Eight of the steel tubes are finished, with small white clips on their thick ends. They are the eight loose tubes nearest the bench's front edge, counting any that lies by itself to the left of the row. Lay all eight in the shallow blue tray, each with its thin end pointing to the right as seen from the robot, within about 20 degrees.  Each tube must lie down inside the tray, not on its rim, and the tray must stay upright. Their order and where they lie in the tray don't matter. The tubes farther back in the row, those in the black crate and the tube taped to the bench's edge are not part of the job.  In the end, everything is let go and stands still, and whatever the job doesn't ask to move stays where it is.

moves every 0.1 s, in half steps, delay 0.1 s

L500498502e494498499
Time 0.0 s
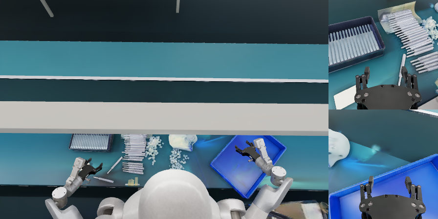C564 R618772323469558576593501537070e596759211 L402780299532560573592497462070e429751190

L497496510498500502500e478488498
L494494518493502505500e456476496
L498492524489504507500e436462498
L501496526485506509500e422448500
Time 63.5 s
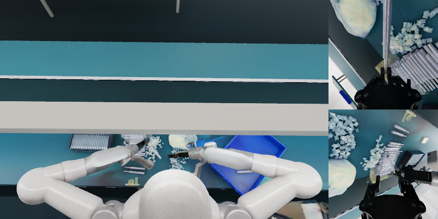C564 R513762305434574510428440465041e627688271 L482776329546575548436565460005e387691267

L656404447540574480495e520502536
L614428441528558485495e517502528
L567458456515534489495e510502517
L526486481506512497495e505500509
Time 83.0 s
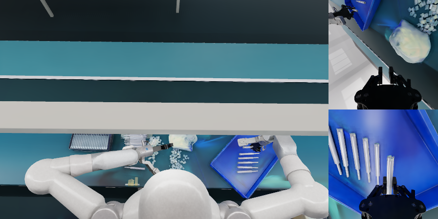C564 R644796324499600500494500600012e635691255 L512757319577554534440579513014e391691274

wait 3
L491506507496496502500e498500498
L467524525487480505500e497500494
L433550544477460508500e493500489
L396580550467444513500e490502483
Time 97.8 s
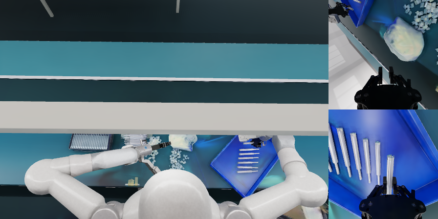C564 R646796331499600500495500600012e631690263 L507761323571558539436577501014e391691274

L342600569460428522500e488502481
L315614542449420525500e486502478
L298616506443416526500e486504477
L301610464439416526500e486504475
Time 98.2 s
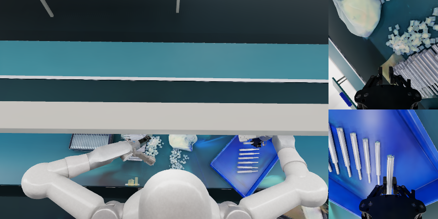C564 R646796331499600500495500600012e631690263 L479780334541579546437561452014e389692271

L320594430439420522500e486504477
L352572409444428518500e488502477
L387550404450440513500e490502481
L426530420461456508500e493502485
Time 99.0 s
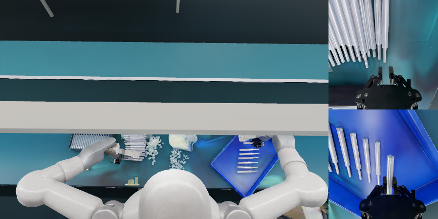C564 R646796331499600500495500600012e631690264 L432805309500600500495500400014e385693264

hold
hold
R500512500 L500506500
R500524500 L500512500
R500532496 L500516500
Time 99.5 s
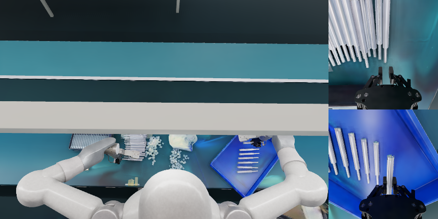C564 R646797332499600501495499600012e631690264 L431805309500600500495500400014e386693264

R501532494 L502516500
R500532496 L502516500
R498532496 L502516498
R498532496 L502516498
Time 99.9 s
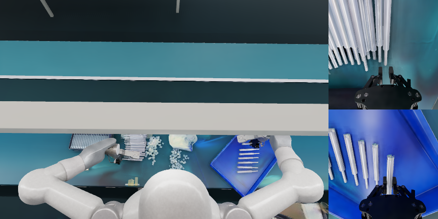C564 R646803332499600501495499600012e630693267 L431808309500600500495500400014e386694266

R498532496 L502516500e508496517
R500526496 L504514500e510494517
R498520496e490502517 L502510500
R498514498e490498515 L508506501
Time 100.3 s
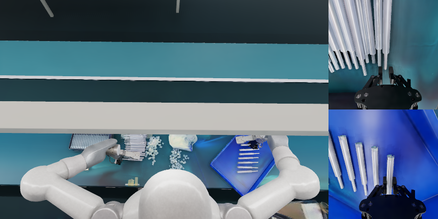C564 R646808331499600501495499600012e629695269 L431811309500600500495500400014e387694268

R502508498 L514506497
R502504500498500498514 L512504499
R500504498498500498510 L506504499
R500504496498500500508 L502502498500500500486
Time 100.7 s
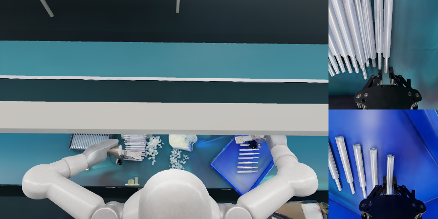C564 R646809332500600501495499600013e628694271 L433812309500600500495500400014e388694270

R501504494 L502502500500500500486
R501494494 L502500500500500500494
R500486496 L504500500500502500495
R502480500 L502496500500502500495
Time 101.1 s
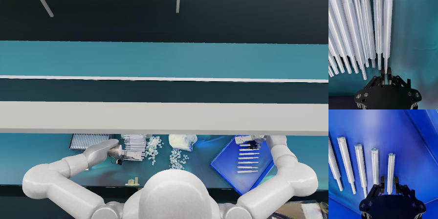C564 R646809331500600500495500600021e628694271 L433813309500600500495500400005e388694270

R502478500 L502490500500500500495
R502474500500500500520 L500482500
R502470500500500500520 L500478502
R502478500502502498514 L498482502
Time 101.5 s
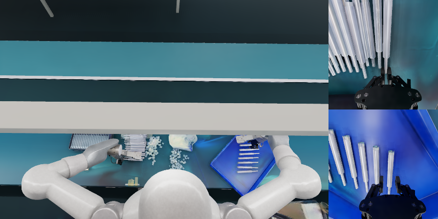C564 R646804331500600499494501600032e629692269 L434810309500600500495500400005e388693269

R502478500 L498482502
R500474500 L498480500
R502476502 L498482502
R502486500 L498492502
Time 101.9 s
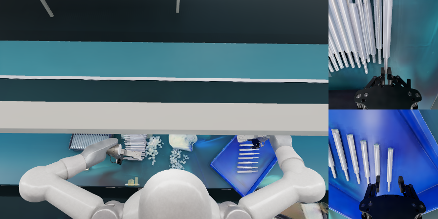C564 R646800331500600500495500600040e630690267 L434807309500600500495500400005e387692268

R502492498
R502492498
R502492500
R502492498
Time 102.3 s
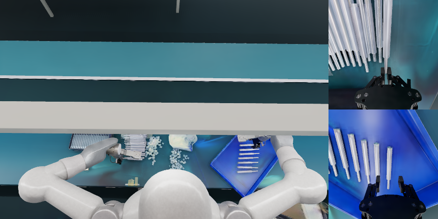C564 R646798331500600501495499600040e630689266 L434806309500600500495500400005e387692267

R502492498
R502490498
R502490500
R502492500
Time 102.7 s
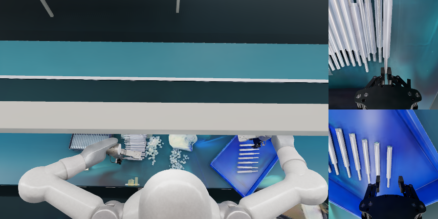C564 R646796331500600500495500600040e631688265 L433806309500600500495500400005e387692267

R502496498
hold
hold
hold
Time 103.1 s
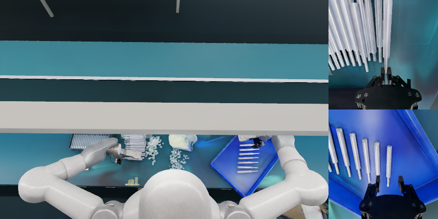C564 R646795331500600501495499600040e631688264 L433806309500600500495500400005e387692267

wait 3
R492492501
R484484502
R478478504
R481482504
R481482504
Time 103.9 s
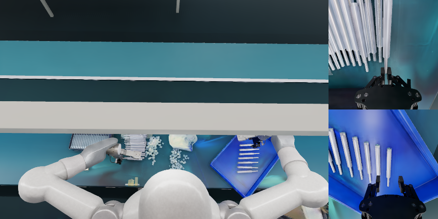C564 R643792331500600500495500600040e631687263 L433806309500600500495500400005e387692267

R481480504
R479478504
R483482504e505504490
R490490503e505508492
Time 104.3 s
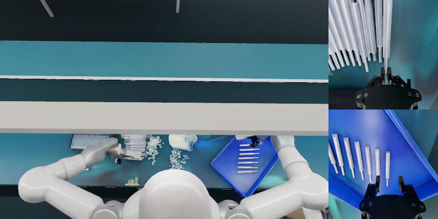C564 R640788332501600500495500600040e631685262 L433806309500600500495500400005e387692267

R494498501
hold
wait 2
R491502505500494500500e498500504
R466504519504482500500e497500506
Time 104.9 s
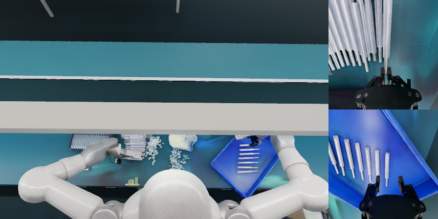C564 R638788332500600500495500600040e632686261 L433806309500600500495500400005e387692267

R428504535512466501500e497500510
R385504547518450502500e495500510
R344498549524436504500e495500514
R305490545527424509500e492500517
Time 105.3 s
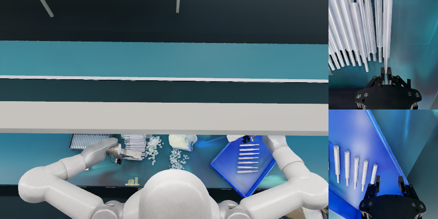C564 R622788340499599511468490594040e631686263 L433806309500600500495500400005e387692267

R274480527531416513500e492500519
R249466501532410517500e490502519
R234452463532406521500e490502519
R238440427532408525500e490502519
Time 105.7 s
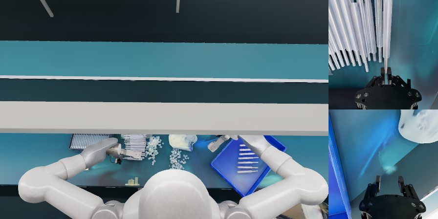C564 R576783344478594527423466554040e630687266 L433806309500600500495500400005e387692267

R255434393527410527500e492504517
R286432370523416526500e492504517
R323434362522426524500e492504515
R369444368516438520500e493502511
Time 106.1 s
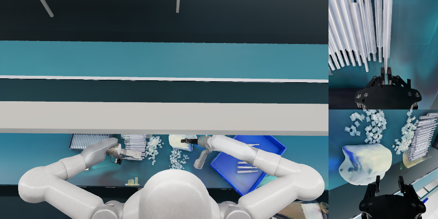C564 R529769323446581522416446492040e628687269 L433806309500600500495500400005e387692267

R409456390511454515500e495502510
R449474432507474509500e497502506
R479490470502488504500e498500502
R495498491
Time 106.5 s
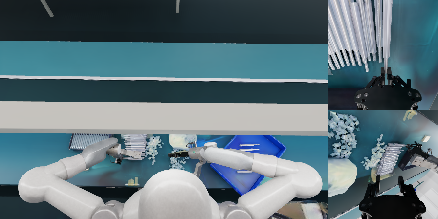C564 R513762305434574511427441466040e627688271 L433806309500600500495500400005e387692267

hold
hold
hold
L505498509502504498495e500500500
L521492528513516495495e502500502
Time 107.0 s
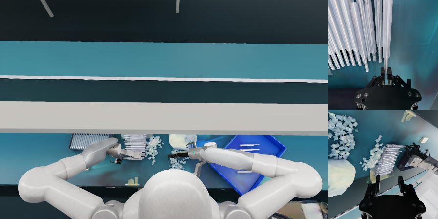C564 R513761304434574510428440465040e627688271 L433806309500600500495500400005e387692267

L545480557527530493495e504498504
L573466576537542490495e505498509
L604448585546552487495e507500513
L633432580550562483495e509500515
